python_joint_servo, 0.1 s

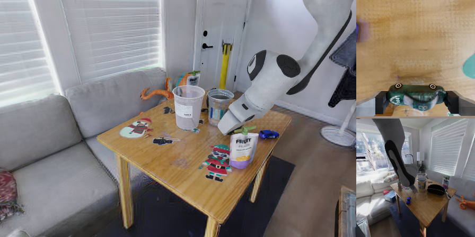R joints -9 32 0 -125 -126 177 -2, 513 -21 31, 42 -11 -90, 28 96 1, 72. Camera 332 592 431, 49 -71 -52, -82 -57 1
arm.servo_j([-0.157, 0.550, -0.003, -2.178, -2.200, 3.085, -0.035])
arm.gripper.move(0.072)

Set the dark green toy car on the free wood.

arm.servo_j([0.015, 0.369, -0.103, -2.314, -1.904, 3.030, -0.148])
arm.gripper.move(0.068)
